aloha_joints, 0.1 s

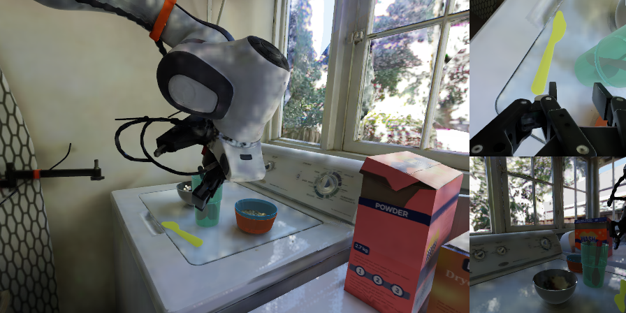R joints 0 -1 -20 -124 37 108 15, 502 -40 117, 5 60 -80, 79 47 40, 39. Camera 268 -498 301, 55 82 -16, 83 -55 5
[-0.006, -0.020, -0.351, -2.166, 0.641, 1.889, 0.266, 0.46]

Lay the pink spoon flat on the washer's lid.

[0.022, -0.061, -0.318, -2.104, 0.493, 1.853, 0.206, 0.45]
